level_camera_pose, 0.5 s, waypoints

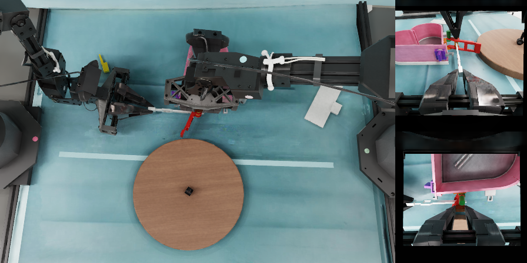R 35 748 271, -1 100 4, 100 1 -7, 17. L -82 779 277, 98 15 -15, -16 2 -99, 7. Camera 815, 4 96 27, 100 -4 0
R509687318499600504600501493017 L479695319598515485484502401007

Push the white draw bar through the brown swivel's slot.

R509687318499600504600501493000 L481695319598515484484503401000
